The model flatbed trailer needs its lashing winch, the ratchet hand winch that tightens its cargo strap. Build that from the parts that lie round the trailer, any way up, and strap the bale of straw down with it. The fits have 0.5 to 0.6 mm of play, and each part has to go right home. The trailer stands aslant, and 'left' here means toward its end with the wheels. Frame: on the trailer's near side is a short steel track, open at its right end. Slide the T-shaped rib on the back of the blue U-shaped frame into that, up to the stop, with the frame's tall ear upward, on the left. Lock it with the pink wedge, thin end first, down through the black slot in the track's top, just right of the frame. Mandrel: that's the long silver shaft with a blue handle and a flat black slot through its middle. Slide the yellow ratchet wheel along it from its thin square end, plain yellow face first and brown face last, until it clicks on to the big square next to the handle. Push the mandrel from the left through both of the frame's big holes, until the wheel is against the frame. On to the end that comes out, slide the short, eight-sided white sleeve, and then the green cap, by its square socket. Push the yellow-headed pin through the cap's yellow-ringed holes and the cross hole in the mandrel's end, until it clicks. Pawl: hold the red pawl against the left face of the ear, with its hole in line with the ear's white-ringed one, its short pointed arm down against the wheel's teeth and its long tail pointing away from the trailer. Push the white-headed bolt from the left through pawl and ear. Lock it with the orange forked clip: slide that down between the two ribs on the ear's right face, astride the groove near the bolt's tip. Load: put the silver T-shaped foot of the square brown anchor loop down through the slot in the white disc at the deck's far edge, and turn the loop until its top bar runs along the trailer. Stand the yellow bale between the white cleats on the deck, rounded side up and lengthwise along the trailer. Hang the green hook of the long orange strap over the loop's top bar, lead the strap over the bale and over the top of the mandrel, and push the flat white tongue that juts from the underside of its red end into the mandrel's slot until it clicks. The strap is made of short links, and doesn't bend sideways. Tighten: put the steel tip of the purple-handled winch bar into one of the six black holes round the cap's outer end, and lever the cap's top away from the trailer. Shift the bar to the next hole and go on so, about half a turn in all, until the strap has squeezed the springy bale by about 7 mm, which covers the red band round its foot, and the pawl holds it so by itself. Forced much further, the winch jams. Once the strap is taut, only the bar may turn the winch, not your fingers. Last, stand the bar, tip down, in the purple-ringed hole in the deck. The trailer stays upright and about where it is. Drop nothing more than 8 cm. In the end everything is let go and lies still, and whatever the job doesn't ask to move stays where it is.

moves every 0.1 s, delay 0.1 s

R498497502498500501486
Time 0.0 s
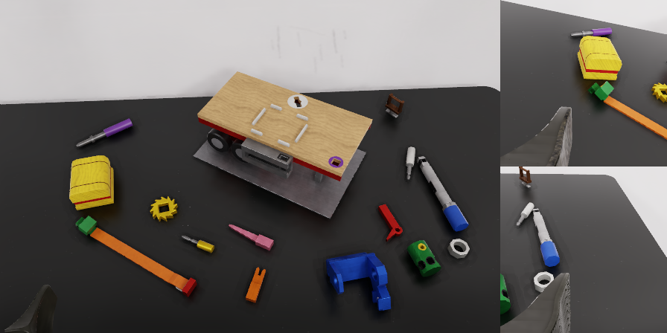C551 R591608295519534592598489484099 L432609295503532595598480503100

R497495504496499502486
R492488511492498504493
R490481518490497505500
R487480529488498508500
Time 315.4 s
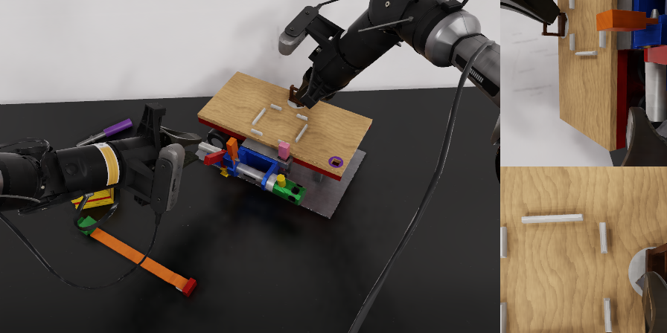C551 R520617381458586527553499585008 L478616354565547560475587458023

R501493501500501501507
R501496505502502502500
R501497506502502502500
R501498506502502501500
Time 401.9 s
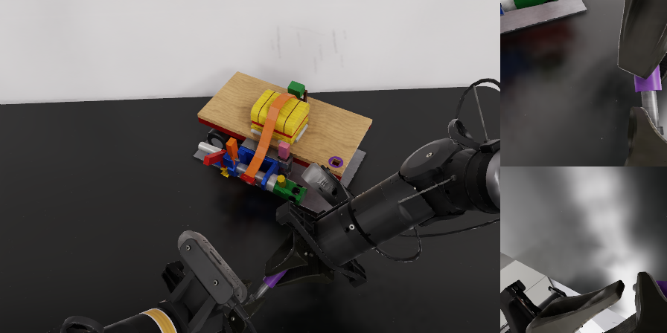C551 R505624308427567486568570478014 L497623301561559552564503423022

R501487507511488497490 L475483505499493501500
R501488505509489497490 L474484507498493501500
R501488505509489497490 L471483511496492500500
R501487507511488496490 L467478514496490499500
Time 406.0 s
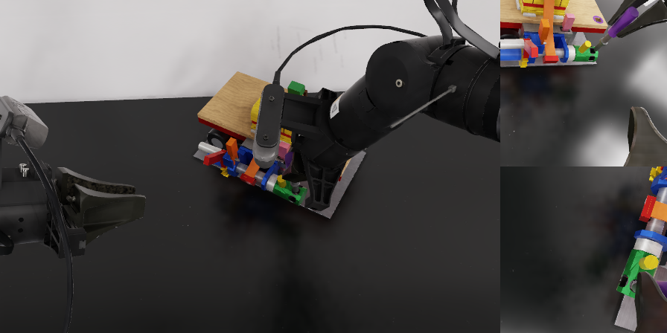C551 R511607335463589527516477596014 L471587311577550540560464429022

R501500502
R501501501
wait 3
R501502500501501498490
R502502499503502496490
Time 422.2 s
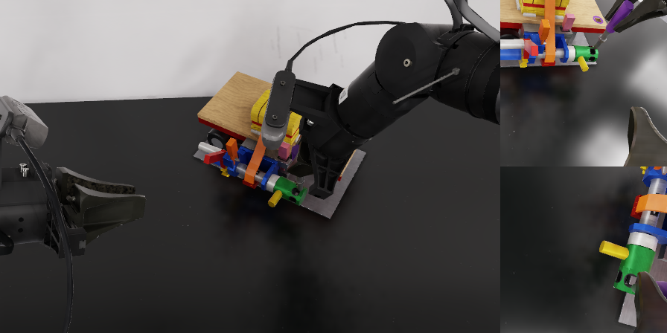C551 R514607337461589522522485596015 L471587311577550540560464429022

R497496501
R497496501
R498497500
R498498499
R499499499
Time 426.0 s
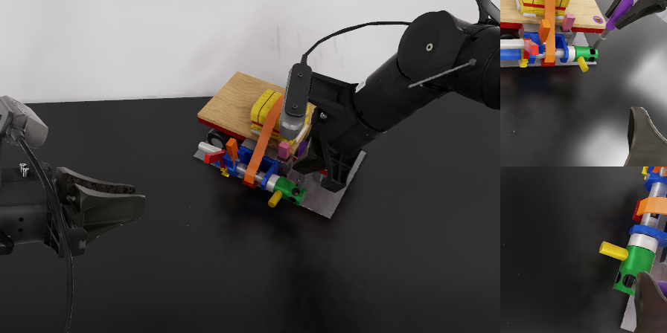C551 R515607338453586517520491598015 L471587311577550540560464429022

R500500500
R500500500500500500490
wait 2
R500501498502501499490
R499501496505501497490
R498500494507502497490
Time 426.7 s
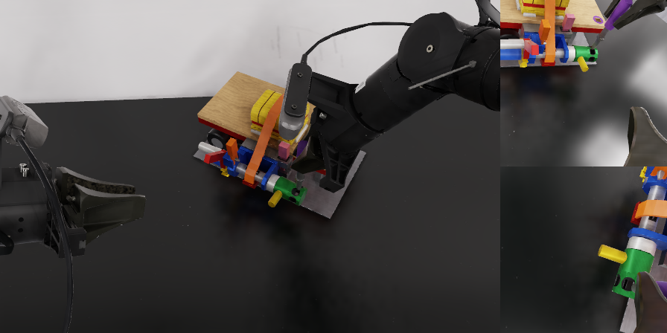C551 R515607338452586519521490597015 L471587311577550540560464429022

R498499493509502496490
R499499495507501497490
R500499498504501498490
hold
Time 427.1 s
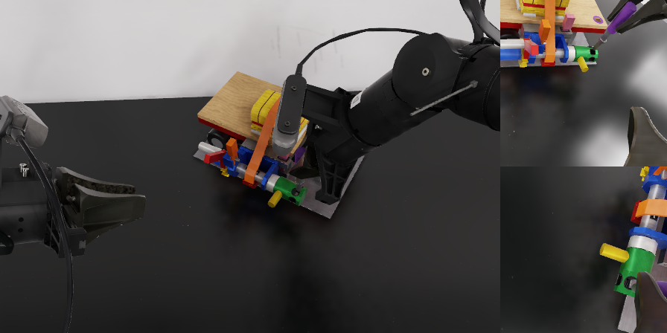C551 R514607336456586525521483596015 L471587311577550540560464429022

hold
hold
R500500500
R501501501
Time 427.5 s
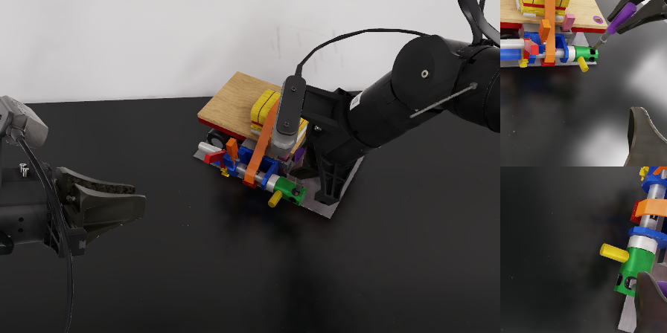C551 R514607336456586526522483596015 L471587311577550540560464429022

R501503502
R500505502
R500508502
R500510502501499499490
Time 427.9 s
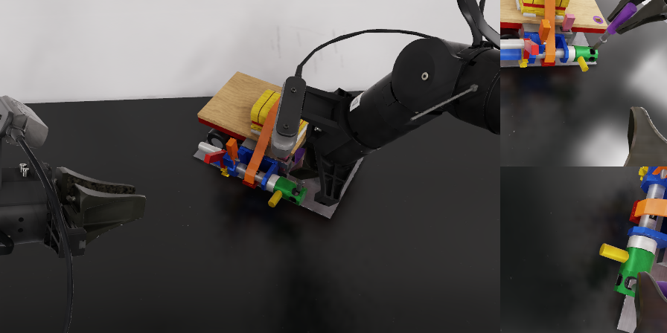C551 R514607336456586526522482596015 L471587311577550540560464429022

R500500500500500500490
hold
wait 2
R499500499501499498490
R498500498502499496490
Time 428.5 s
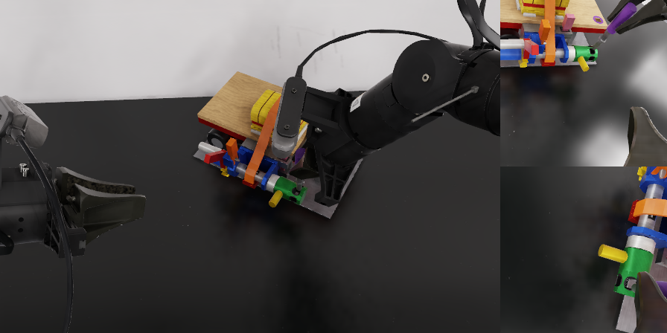C551 R514607336456586527522481596015 L471587311577550540560464429022

R498499498504498495490
R498498498504498494490
R499498499503499496490
R499498500
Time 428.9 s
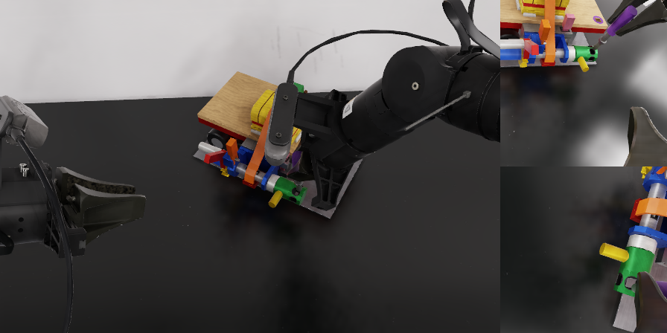C551 R513608335461587529518477596015 L471587311577550540560464429022

R500497501
R500497501
R500497501
R500497501
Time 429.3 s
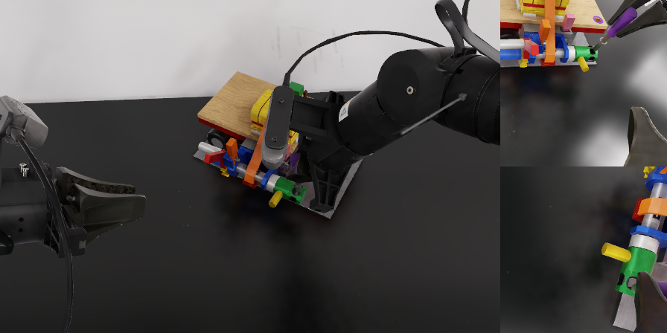C551 R513608335461587529518477595015 L471587311577550540560464429022

R500497501
R500498501
R500498501
R500498501
R500498501
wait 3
R501500501
R501501501
R501502502
R502504502
R502506503
R503508503
R502510503
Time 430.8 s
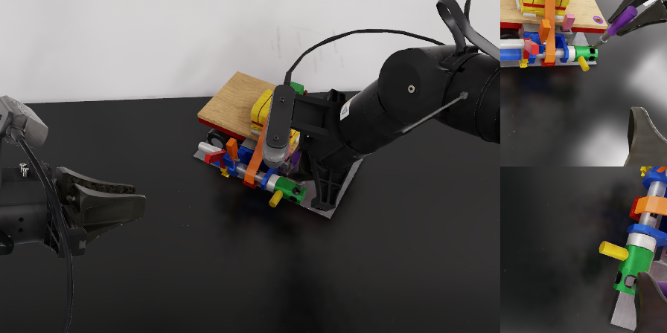C551 R514607336461587529518476595015 L471587311577550540560464429022

R502513504
R502513503
R502516502
R501519502499501498490
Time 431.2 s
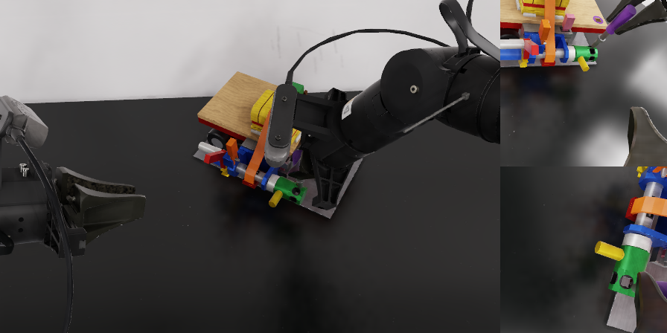C551 R514608337461586531518474595015 L471587311577550540560464429022

R501519500
R501521500497501498490
R501520499
R501517498
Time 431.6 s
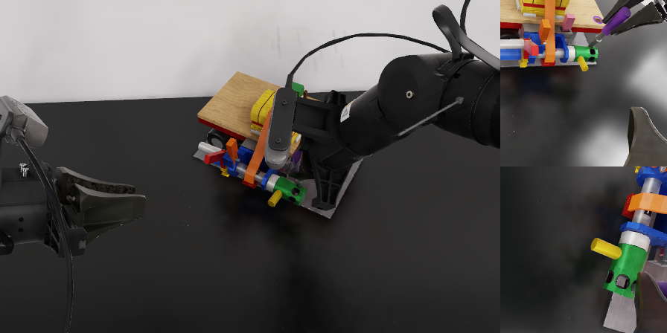C551 R514609338461587532518473595015 L471587311577550540560464429022

R501517498
R501517498
R501516497497501499490
R501516497497500499490
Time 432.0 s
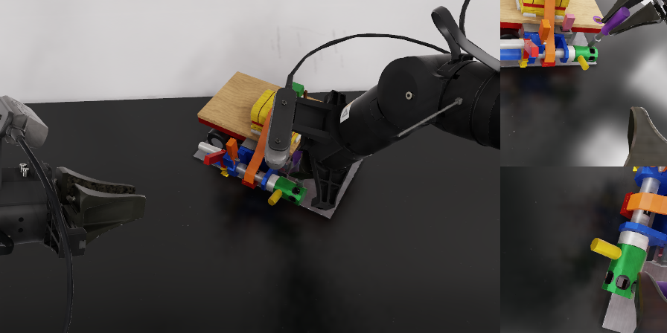C551 R514610338461586532518473595015 L471587311577550540560464429022

R501516497497500499490
R500500500500500500490
R500500500
hold
